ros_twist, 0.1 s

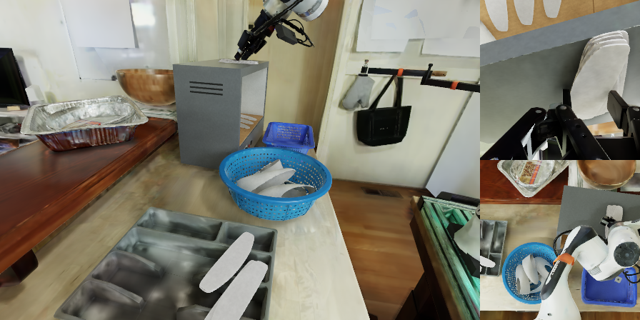R 772 -246 360, 62 1 -78, 13 98 12, 40. Camera 403 608 401, 35 -83 -44, -92 -40 4

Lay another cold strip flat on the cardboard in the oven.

twist: {linear: {x: -0.052, y: 0.007, z: 0.069}, angular: {x: 0.00, y: 0.00, z: 0.00}}
gripper: {position: 0.028}
